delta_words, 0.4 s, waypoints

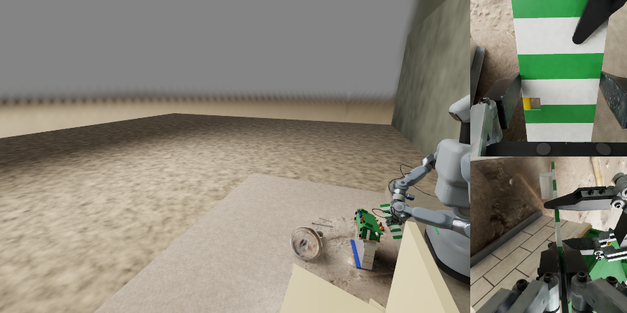R 1159 928 1529, -47 65 -60, -34 -76 -56, 4. L 1145 957 1502, 33 76 56, 94 -27 -20, 67. Camera 1219, 0 28 96, 100 0 0

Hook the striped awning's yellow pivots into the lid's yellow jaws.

R left 1 up 1 tipaway 0 close 4 L right 0 tipaway 0 open 11
